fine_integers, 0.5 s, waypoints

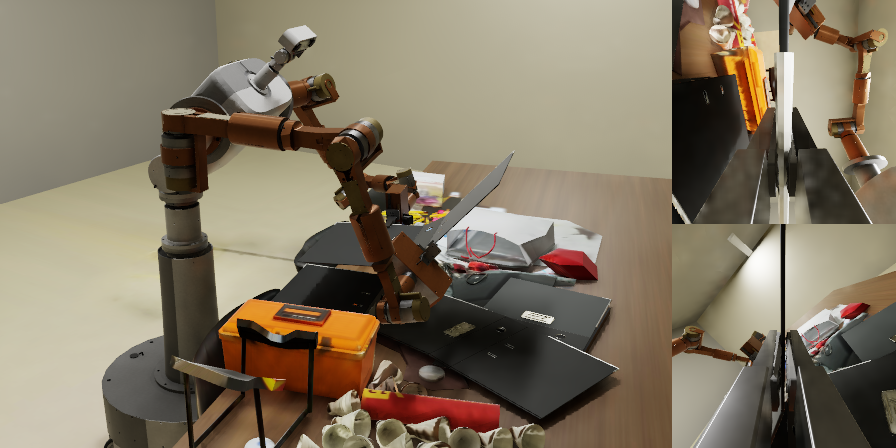R 779 -217 296, 14 98 14, 76 -2 -65, 2. L 613 59 228, -3 -100 -1, -8 -1 100, 2. Base. Camera 1020 -1721 902, -28 90 -34, 95 30 0
77942,-21668,29622,-13928,-5195,-8217,189,61269,5903,22801,15830,-910,388,201,0,0,0

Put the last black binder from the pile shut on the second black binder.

75931,-21695,30839,-12694,-7963,-10736,0,60572,5797,23740,15796,-200,-322,0,-1,1,3
